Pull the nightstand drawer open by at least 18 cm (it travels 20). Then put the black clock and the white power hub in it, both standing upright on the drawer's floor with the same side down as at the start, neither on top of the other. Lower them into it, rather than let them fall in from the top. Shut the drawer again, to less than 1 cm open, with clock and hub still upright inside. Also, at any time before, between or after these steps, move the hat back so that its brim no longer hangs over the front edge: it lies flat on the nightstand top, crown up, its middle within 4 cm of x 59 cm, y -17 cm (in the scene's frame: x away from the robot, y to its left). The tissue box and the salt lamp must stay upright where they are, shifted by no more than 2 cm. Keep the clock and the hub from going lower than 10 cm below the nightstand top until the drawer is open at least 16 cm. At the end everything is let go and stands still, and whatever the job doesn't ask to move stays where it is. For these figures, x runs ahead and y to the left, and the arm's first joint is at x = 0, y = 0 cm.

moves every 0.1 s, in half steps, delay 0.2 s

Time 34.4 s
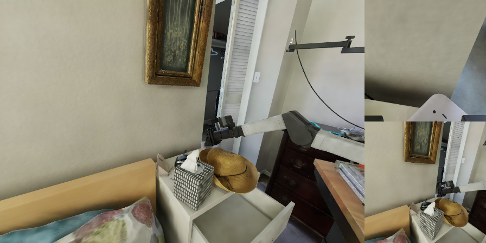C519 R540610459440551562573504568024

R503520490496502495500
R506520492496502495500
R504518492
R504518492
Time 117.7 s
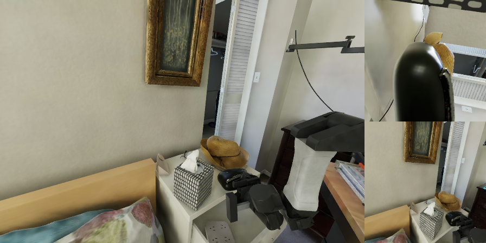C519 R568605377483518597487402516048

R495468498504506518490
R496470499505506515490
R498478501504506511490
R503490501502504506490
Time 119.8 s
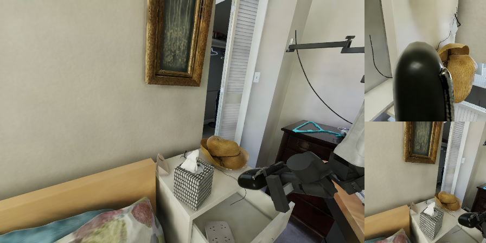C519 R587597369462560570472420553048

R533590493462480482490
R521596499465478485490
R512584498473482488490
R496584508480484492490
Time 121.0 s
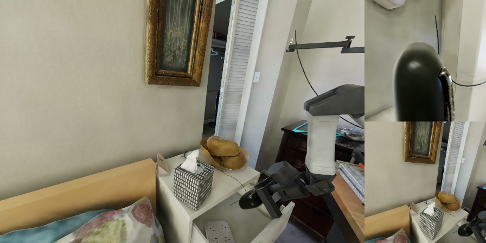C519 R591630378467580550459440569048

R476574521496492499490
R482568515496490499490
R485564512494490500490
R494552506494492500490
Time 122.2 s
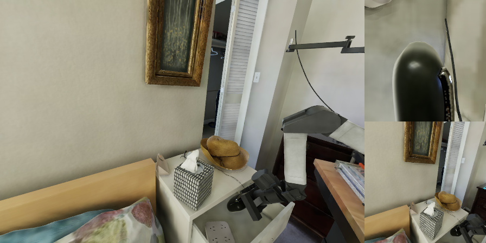C519 R584645387466579551460439568048

R499540496493492498490
R504536492493492498490
R509536488492492496490
R511534488492492496490
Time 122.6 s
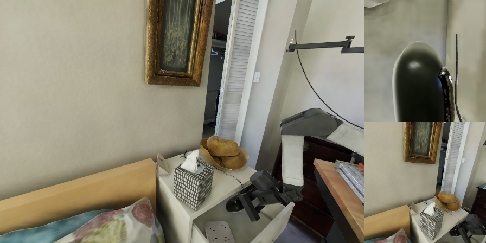C519 R582647388465579551460438568048

R510532486492492496490
R508532487492494496490
R508532487492494496490
R509528488493494498490
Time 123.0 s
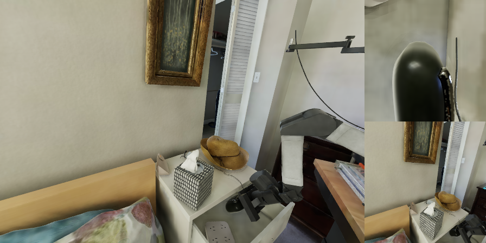C519 R582647388465579550460439568048

R506518492495496498490
R499506498
R501506496
R502506495
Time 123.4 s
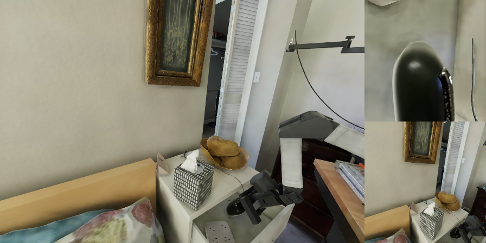C519 R583650387465580548458441569048

R505506496
R505506496
R505506496
R503504497
R505506496
R505504496
R503504497
R506506494
R507508491
R509508490497500497514
R511510488495500498513
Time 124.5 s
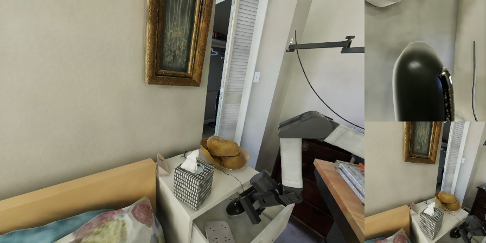C519 R583650387464580548458440568048

R512516485494500496519
R513520483492500494506
R513520483491500493506
R514520485491502493500
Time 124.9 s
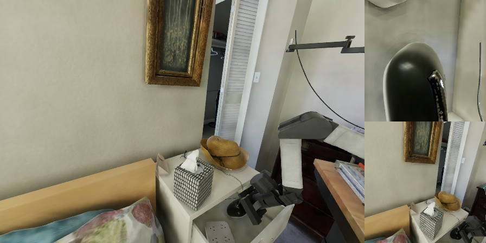C519 R583651386464581546457442569066

R514520485491502493506
R515522482489502493500
R516518480486502490500
R518516479483502489500
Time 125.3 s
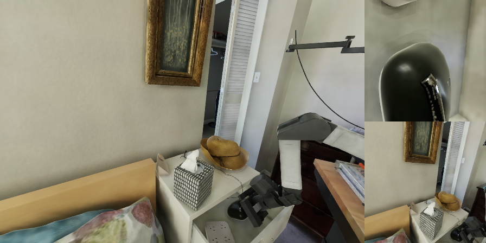C519 R584654385466583544455445570073

R517510477481502488500
R517504477481504488500
R512476481483504489500
R512454479482504491500
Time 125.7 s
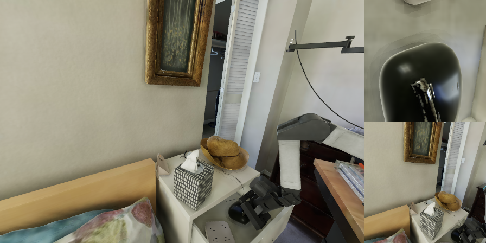C519 R587656382471587539452451573074

R512422481487504492500
R507396489492504496500
R504382486
R510382473496504501500
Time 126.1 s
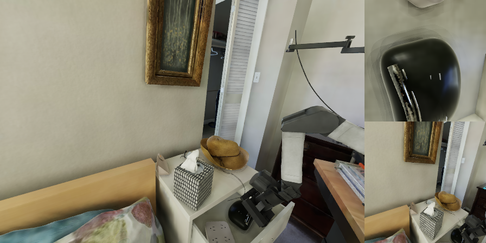C519 R588648380474590533450458576074

R519386447494504500500
R527388425492504501500
R524386411492504501500
R525384413494506502500
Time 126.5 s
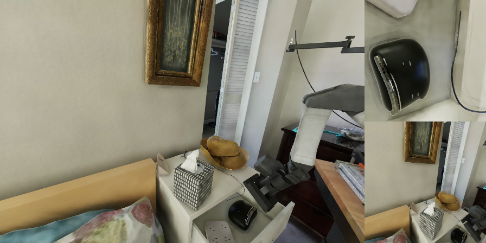C519 R587628376469589534453455576074

R530414415500512500489
R542446413506518498489
R552482425506520494500
R563508425510524492482
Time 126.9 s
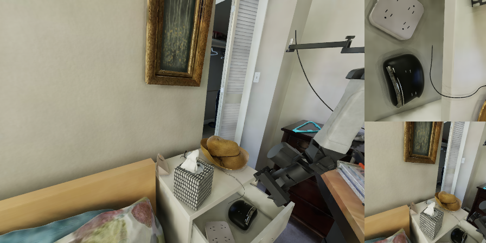C519 R583610363462586534455451574059

R557514433516530497477
R548512437520532502490
R537510453518528504509
R537510466517528505477
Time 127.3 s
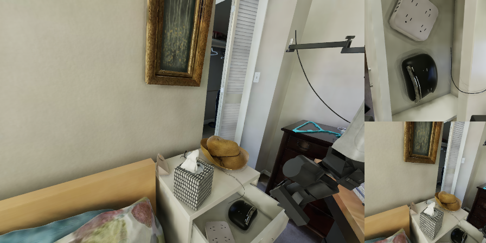C519 R589612350467586540456449574043

R536506475517528507478
R534506475517524505492
R530504477515520505508
R526502484512518504500
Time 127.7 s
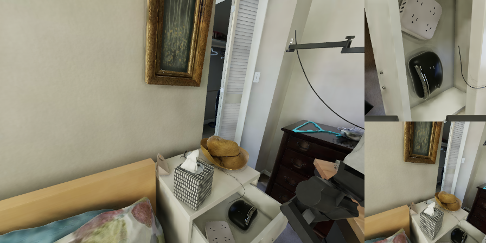C519 R591615343469582548463443574022

R525500491511518502500
R523500492511516500500
R522500490511514500500
R524500490510512499500
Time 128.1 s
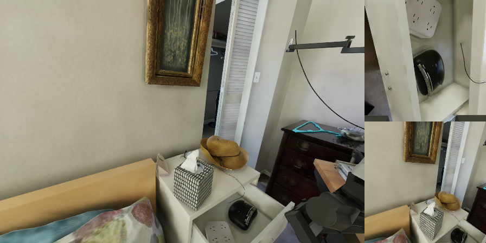C519 R592616340469580552468440573019

R526500491510510499500
R525498498510510499500
R522496503508508497500
R520494508508508497500
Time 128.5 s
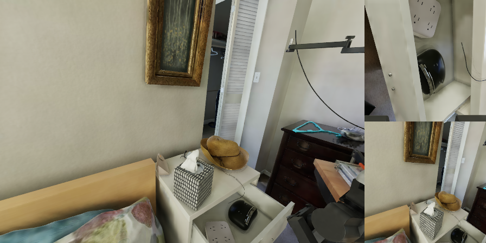C519 R593616337470578554470438573019

R517494507508506497500
R517494507508504497500
R517496507506504498500
R515496505505504496500
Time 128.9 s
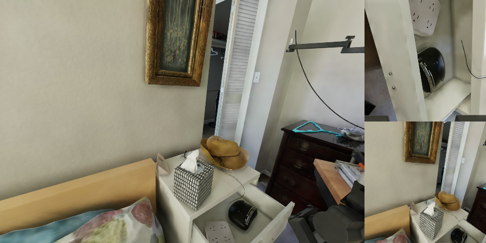C519 R593616337470578556472437572019

R514498504
R511498502
R504500501
hold
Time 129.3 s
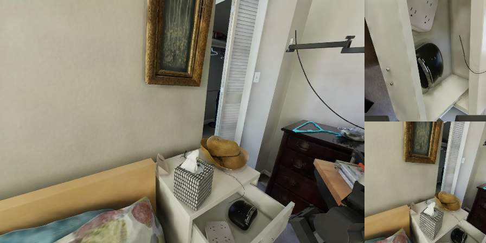C519 R595616338473577558472436572019

hold
hold
R498530501501498502500
R497560503503498503500
R497556503
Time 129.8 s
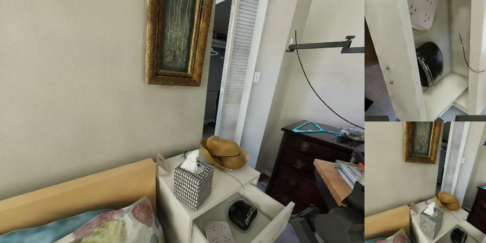C519 R595616338473576558472436571019

R484560502503498508492
R461560497502498518492
R458550496502498518500
R465550497502498516500
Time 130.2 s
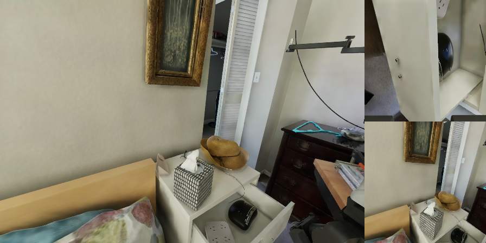C519 R599628340476576561470435570007

R466548499502498516500
R464548500501498515500
R471540502500498511500
R470522504501498510495
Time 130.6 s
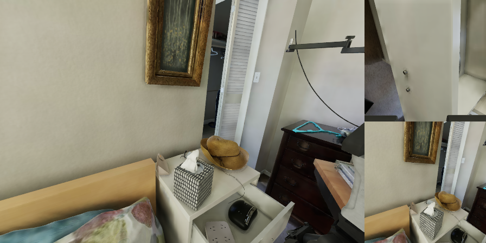C519 R598637340474574561472433569012

R477520508500498506495
R500500500500500500500
R500500500500500500505
R504496501
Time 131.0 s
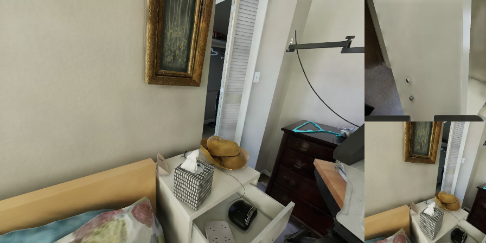C519 R595639340472574562474433569002

R501494502
R500494500
R500494500
R491500505501498502500
R474510516503496508500
R465514521503496509500
R468514518503496508500
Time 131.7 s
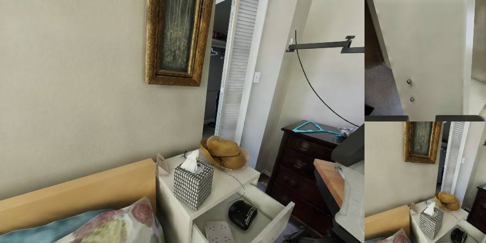C519 R595639340472574562473432569002

R482508510503496503500
R482502504
R482500502
R484502503
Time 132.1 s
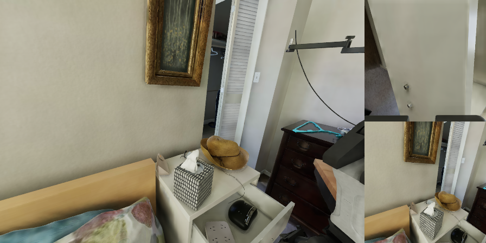C519 R594641342471573562473431568002

R486502503
R490502501
R494500502
hold
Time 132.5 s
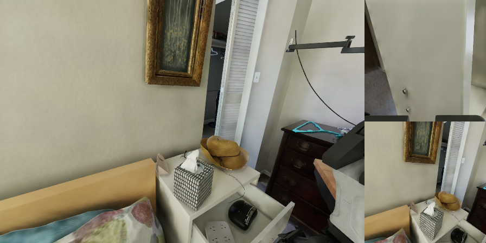C519 R592641342470572562473431567002

hold
R491502516503500501496
R483502529506500504500
R470502547511500507500
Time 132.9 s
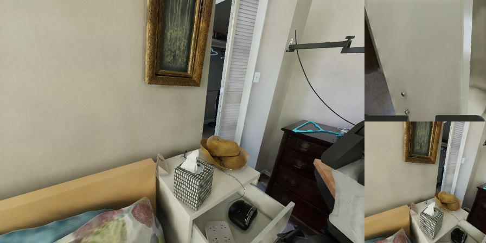C519 R592641343469572562474431567000

R462500554513500508500
R449500565517498511500
R439498574520498516500
R447494559518498515500
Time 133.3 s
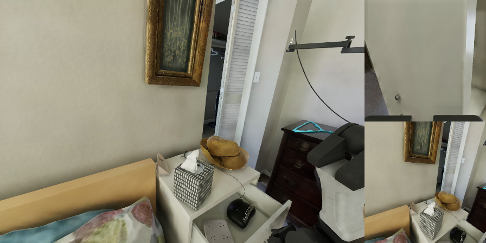C519 R589643350469568566475427564000

R443490560520496516500
R439488562522496515500
R445490553520496514500
R440490559519496517500
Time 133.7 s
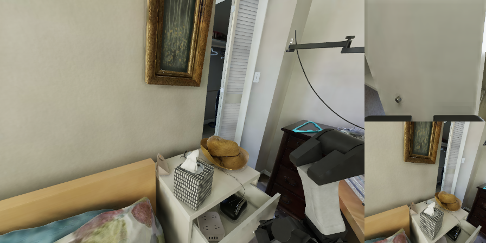C519 R583645360466561572478420557000

R438488564520496516500
R446490553516496516500
R441490557518496515500
R443490556517494513500
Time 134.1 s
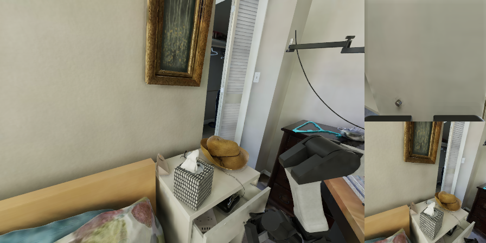C519 R576645370463551578483414549000

R446492551515494514500
R449492548510494511500
R456492539507492508500
R463492528505492507500
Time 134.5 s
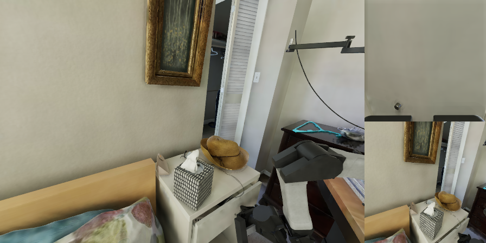C519 R570645379462543582488410541000

R464492523502492506500
R467494520500492506500
R466494518500492506500
R470494512498494507500
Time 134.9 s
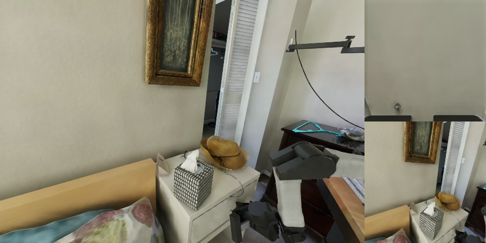C519 R568645383461541583488409539000

R470494512498494505500
R470494512498494505500
R468494518499494504500
R468494518499494504500
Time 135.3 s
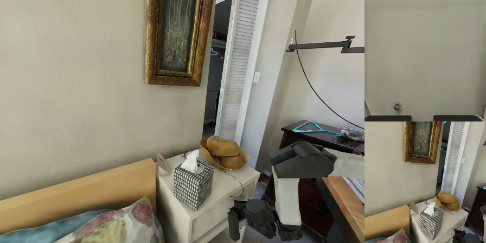C519 R566645385461540583489409539000

R470494512499494504500
R475494507497492503500
R477496502497492503500
R477496502497492503500
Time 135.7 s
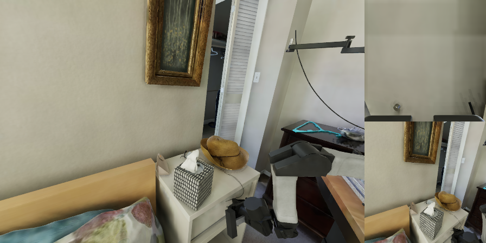C519 R565645387461540583489408539000

R479496501497494503500
R479496501497494503500
R479494501497494503500
R481496500497494503500
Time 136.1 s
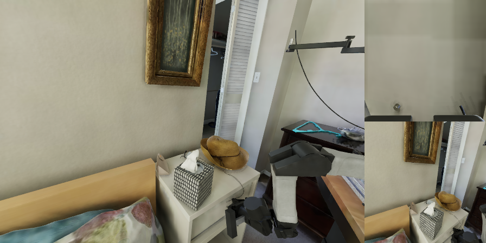C519 R565645387461540583489409539000

R483496500
R485494499
R489494498
R489494500
